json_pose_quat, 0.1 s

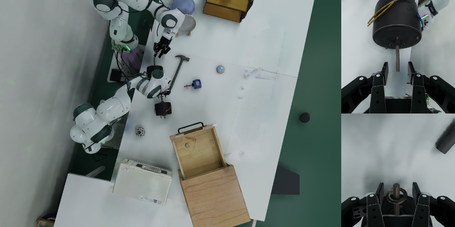R 388 -7 49, 9 -24 -97, 93 37 0, 49. L 285 270 92, -30 -75 -59, -74 -20 64, 40. Camera 503 -193 1554, -1 5 -100, 97 25 0
{"right": {"position": [0.388, -0.007, 0.049], "rotation": [0.106, 0.556, 0.821, -0.073], "gripper": 0.049}, "left": {"position": [0.285, 0.270, 0.092], "rotation": [0.451, 0.773, -0.442, 0.061], "gripper": 0.040}}

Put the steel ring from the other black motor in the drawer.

{"right": {"position": [0.387, -0.010, 0.051], "rotation": [0.109, 0.556, 0.821, -0.075], "gripper": 0.008}}
